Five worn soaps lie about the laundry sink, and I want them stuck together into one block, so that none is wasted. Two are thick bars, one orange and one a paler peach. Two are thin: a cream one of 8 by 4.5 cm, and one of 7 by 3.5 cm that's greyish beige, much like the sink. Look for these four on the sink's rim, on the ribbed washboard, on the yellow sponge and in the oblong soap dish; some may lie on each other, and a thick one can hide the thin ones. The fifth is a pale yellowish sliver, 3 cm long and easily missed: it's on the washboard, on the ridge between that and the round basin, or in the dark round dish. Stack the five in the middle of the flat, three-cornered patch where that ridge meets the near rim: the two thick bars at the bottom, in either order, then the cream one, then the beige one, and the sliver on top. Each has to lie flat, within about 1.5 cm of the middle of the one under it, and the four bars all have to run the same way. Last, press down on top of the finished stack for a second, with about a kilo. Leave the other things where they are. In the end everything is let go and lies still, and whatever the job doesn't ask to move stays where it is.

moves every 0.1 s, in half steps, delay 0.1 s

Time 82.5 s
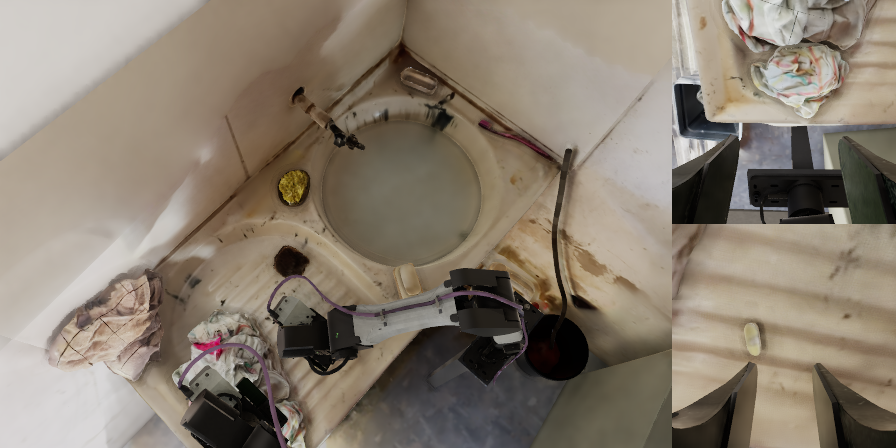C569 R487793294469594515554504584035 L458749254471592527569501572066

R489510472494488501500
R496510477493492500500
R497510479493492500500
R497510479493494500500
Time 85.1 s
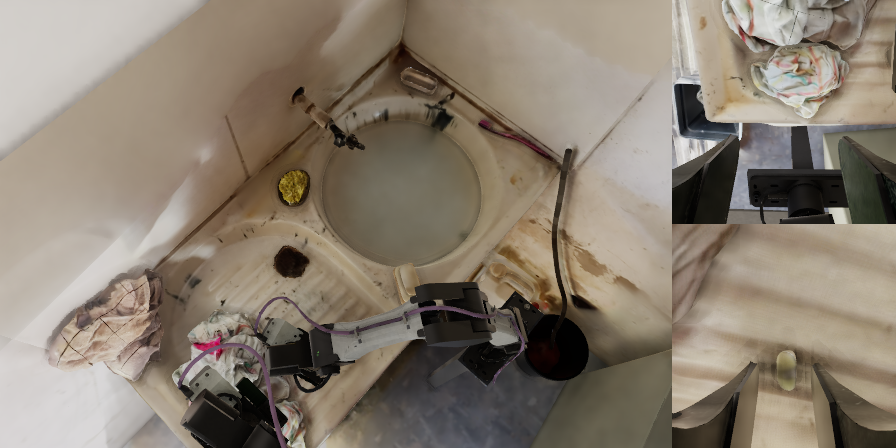C569 R484804287475596510547502588034 L458749254471592527569501572066

R507510500501500495472
R507510500500500496485
R509508499
R509496499499502498500
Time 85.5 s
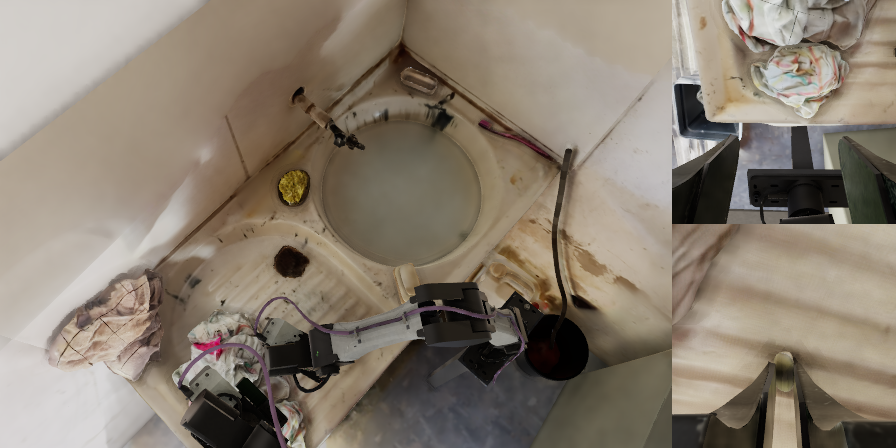C569 R484804288476596511547502588012 L458749254471592527569501572066

R509484499499502503500
R516450504498508508490
R524416509497512515490
R555386531498524520490
R578364552499536522490
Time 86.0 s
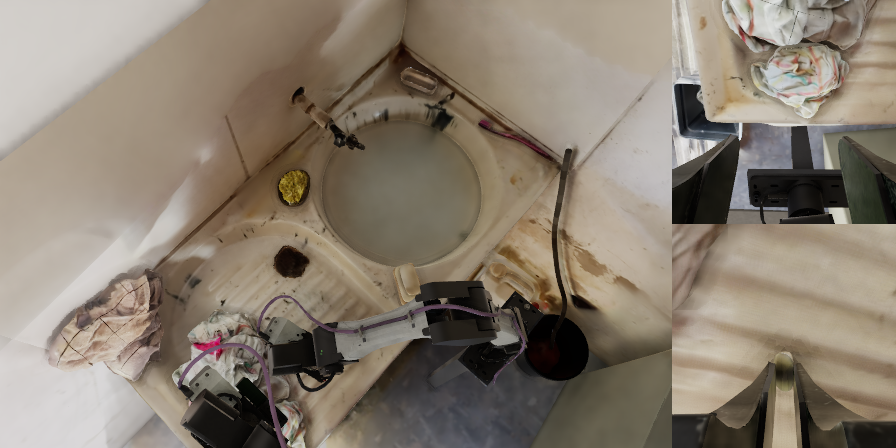C569 R486801288473596510548504588012 L458749254471592527569501572066

R602368573501548518490
R615384591503556512490
R626406603505560509490
R633420603507560508490
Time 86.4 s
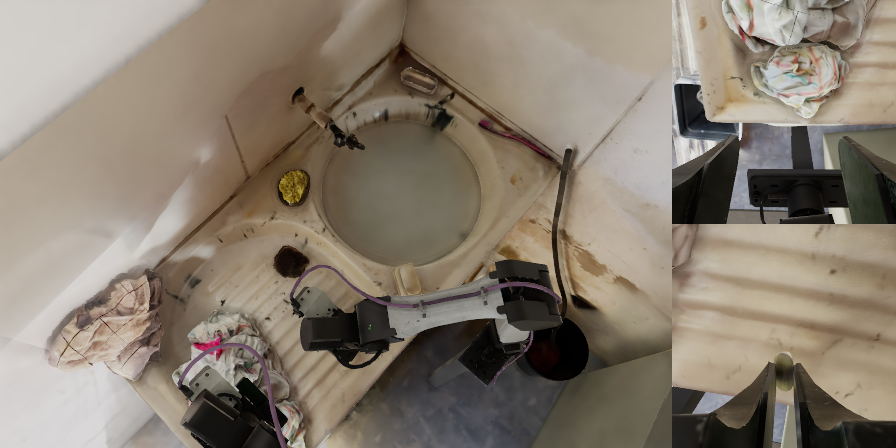C569 R497780296462592513562514578012 L458749254471592527569501572066

R638436603508560507490
R639446602509562508490
R644468602509562508490
R648484602509560508490
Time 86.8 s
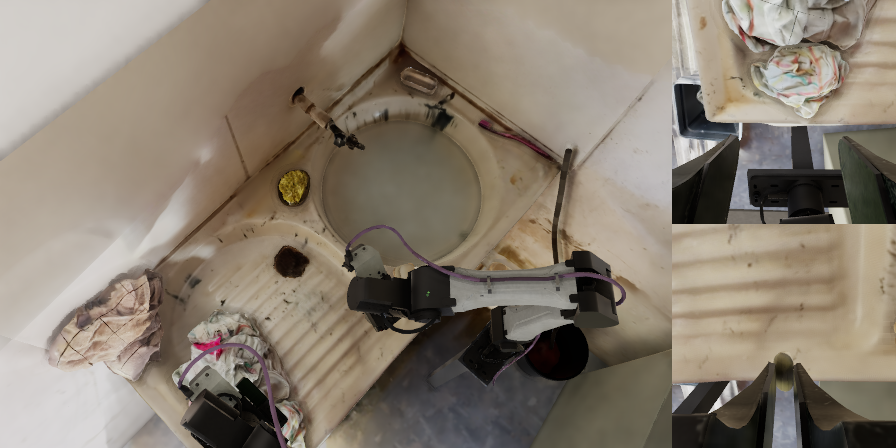C569 R515769310460588525579519558012 L458749254471592527569501572066

R637500594509558504490
R623508586509554499490
R584524562504540486490
R558540545499530478490
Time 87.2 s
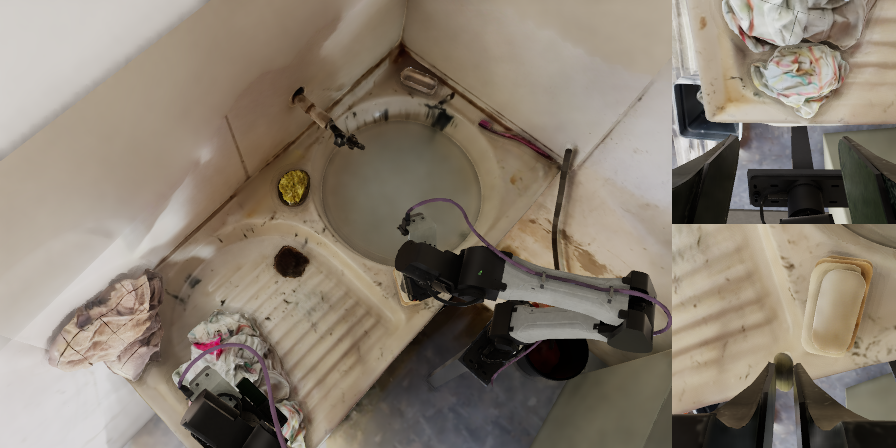C569 R533767325465585538591522534012 L458749254471592527569501572066

R533542525497516474490
R523538517495512475490
R520520511500508484490
R520502511502508492490
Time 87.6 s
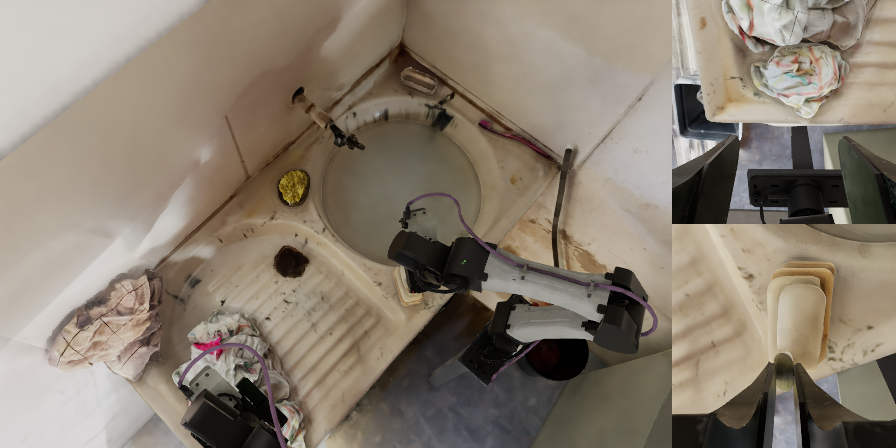C569 R535774328478591536595512527012 L458749254471592527569501572066

R519492512505508497490
R518490511506508499490
R518490511506508499490
R518490511506508499490
R517490509506506499490
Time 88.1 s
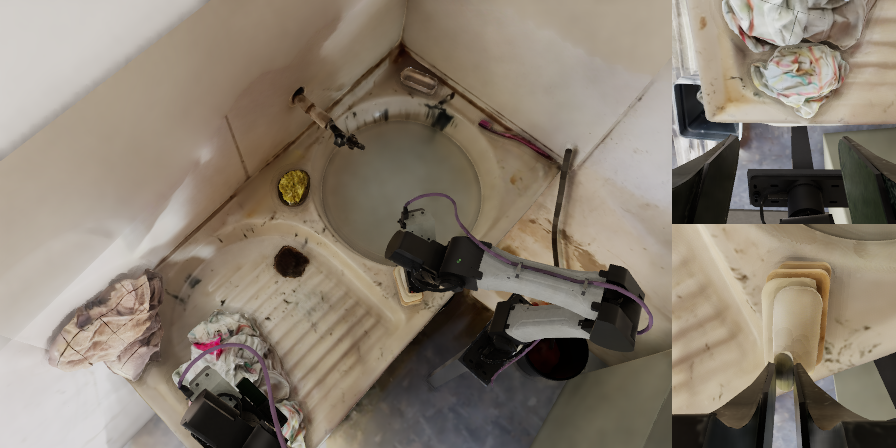C569 R536774329480591537596510527012 L458749254471592527569501572066

R513490506504504500490
R508492502
R504496502
R500500500
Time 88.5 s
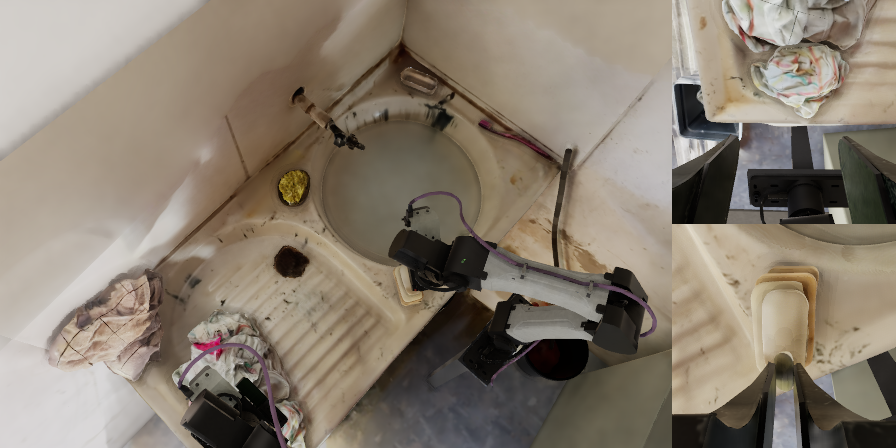C569 R537773330481590539596509525012 L458749254471592527569501572066

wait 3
R495506503498502497490
R492512507496502493490
R489522513493504488490
R487530517492506482490
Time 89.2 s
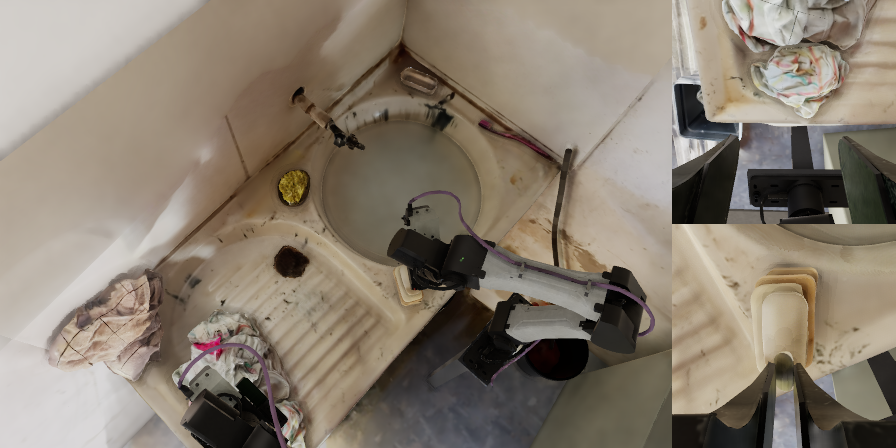C569 R537774330483591539597508524012 L458749254471592527569501572066

R490528510491504484490
R494522506493502488490
R498518501495500491490
R498518501495500491490
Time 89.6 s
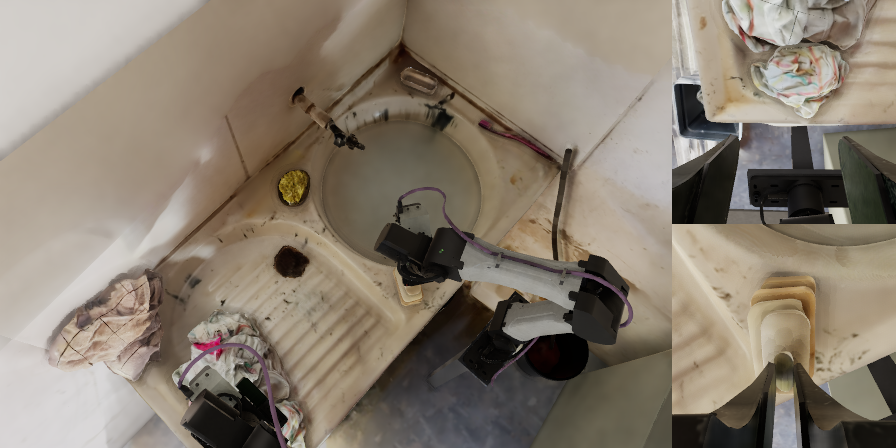C569 R536777332491593536598502521012 L458749254471592527569501572066

R497516499496500493490
R499512498497500495490
R499508498
R499508498
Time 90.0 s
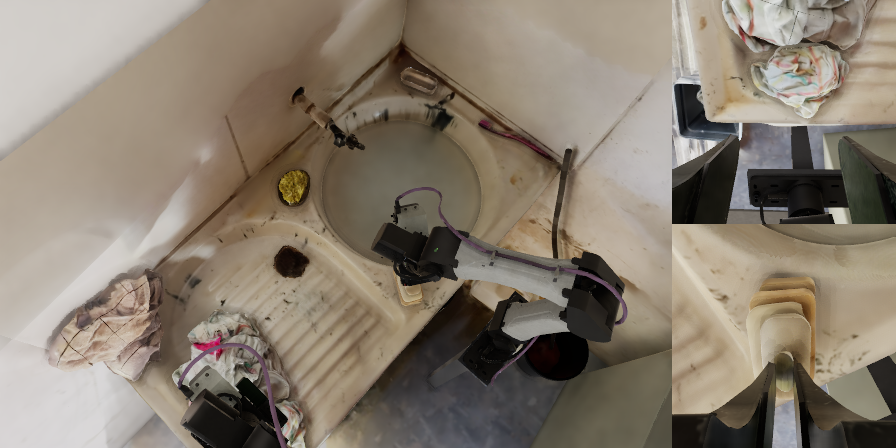C569 R535778333492593535598500521012 L458749254471592527569501572066

R499506498499498498514
R499506498499498498513
R502496492497496502511
R503488485494492506500
R508478477484490509500
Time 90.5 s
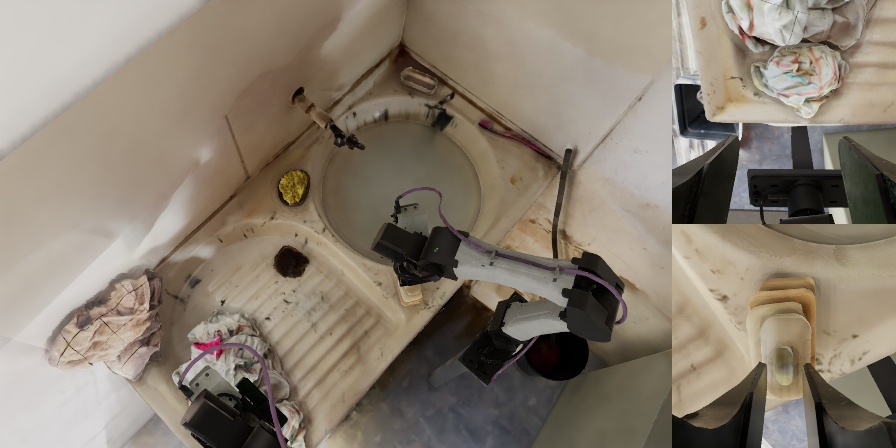C569 R535778332492593535598500521023 L458749254471592527569501572066

R510470469474486510500
R508470482465490507500
R500474493457492502500
R498486497461494497500
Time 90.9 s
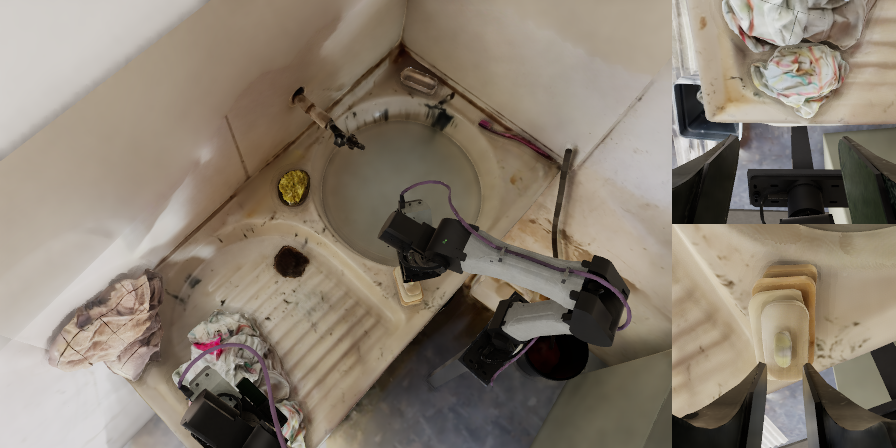C569 R536773333488596525598507520023 L458749254471592527569501572066

R499498491466492494500
R504500479475490496477
R506496478483490498477
R504496479487492501489
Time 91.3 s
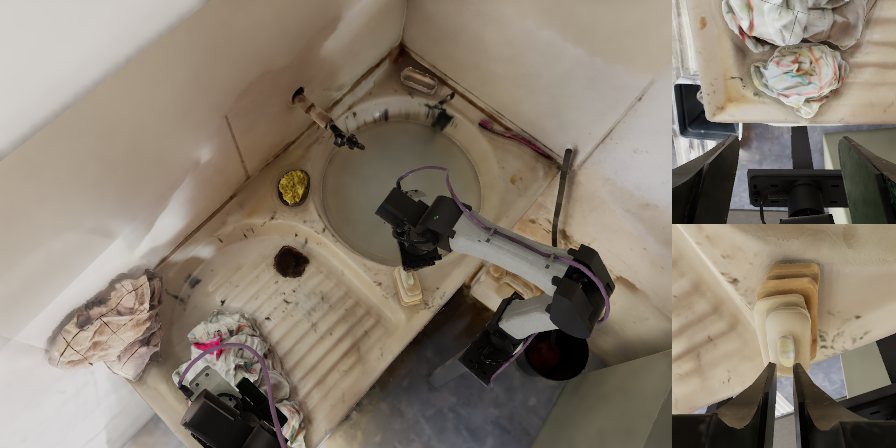C569 R535773335491598516598506519006 L458749254471592527569501572066

R505498481489492502500
R504500484491494501500
R504500486491494501500
R504500486491494501500
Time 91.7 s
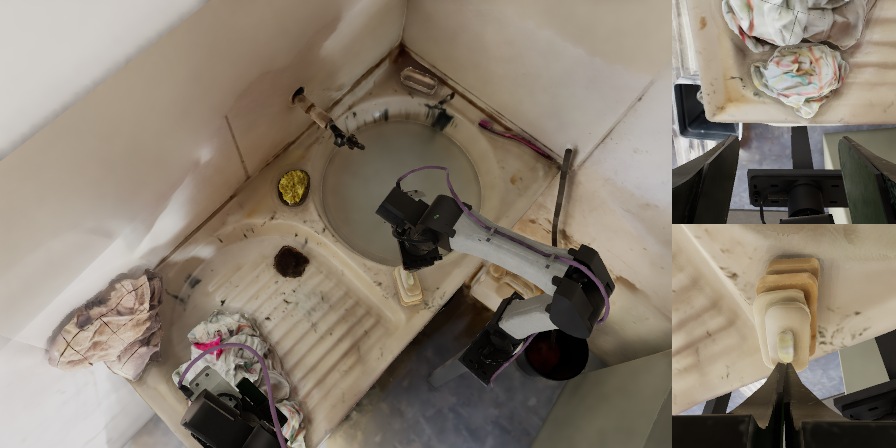C569 R535772334490599514598507520000 L458749254471592527569501572066

R502500487493496500500
R501500490
R501500495
hold
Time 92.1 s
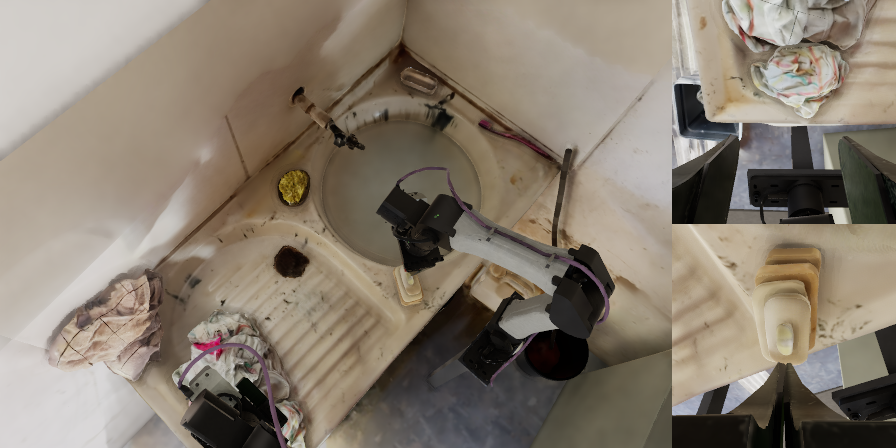C569 R536772333490599511597507521000 L458749254471592527569501572066

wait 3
R498512501498500497500
R496522500495498491500
R496528500491498489500
R494526501492498491500
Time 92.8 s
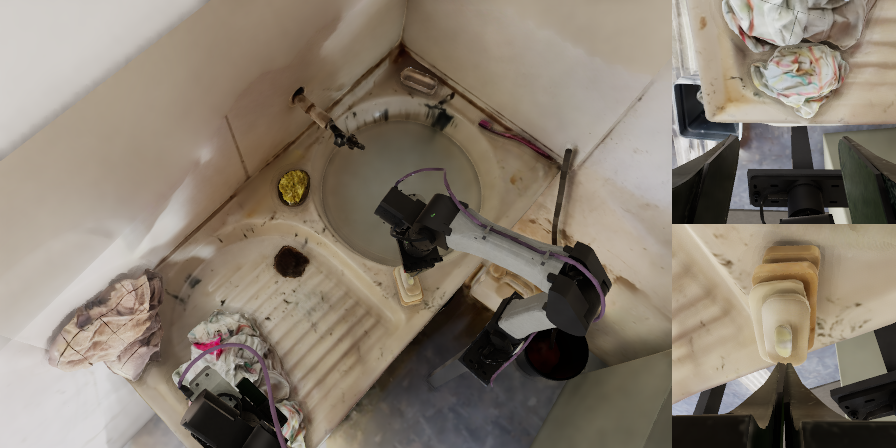C569 R536774332493599508598505521000 L458749254471592527569501572066

R496518500496500493500
R496514500497498495500
R495514503497500495500
R495516507499500494500
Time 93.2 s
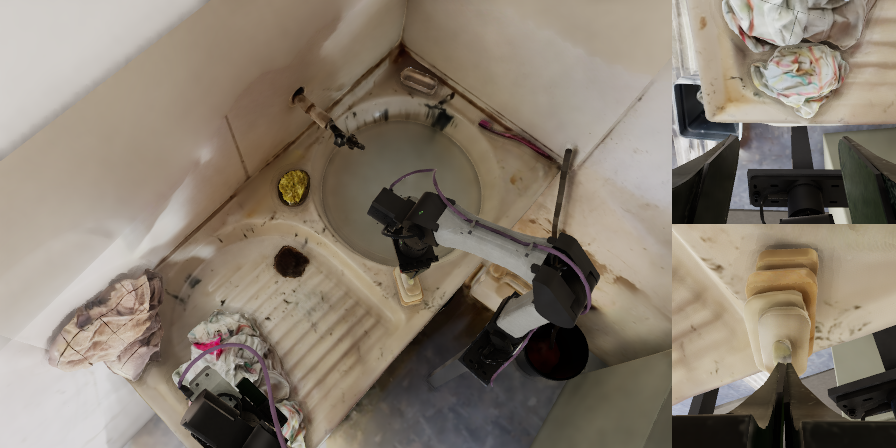C569 R536778332498600504598501522000 L458749254471592527569501573066

R499520505500500493500
R503524505503500494500
R505526504503500494500
R509532504502500492500
